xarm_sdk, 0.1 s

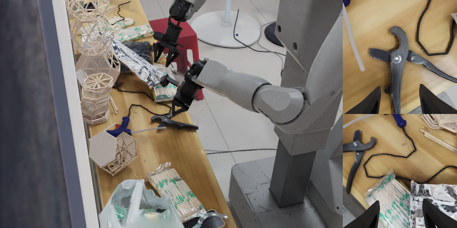R 494 -315 153, 48 41 -77, 65 -76 -1, 51. L 495 -95 85, 36 -24 -90, -55 -83 0, 47. Base. Head 0 57. Camera 892 1263 1215, -21 -75 -63, -96 27 0
right.set_servo_cartesian([494.2, -315.3, 152.6, -179.6, -39.4, 40.0])
right.set_gripper_position(483)
left.set_servo_cartesian([495.4, -95.4, 85.2, 179.8, -25.5, -33.5])
left.set_gripper_position(442)
base.move(0.0, 0.0, 0.0)
head.move(0.0, 57.2)

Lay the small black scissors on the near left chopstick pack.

right.set_servo_cartesian([494.2, -315.3, 152.6, -179.6, -39.3, 40.1])
right.set_gripper_position(494)
left.set_servo_cartesian([493.2, -89.7, 98.7, 179.8, -25.6, -33.5])
left.set_gripper_position(445)
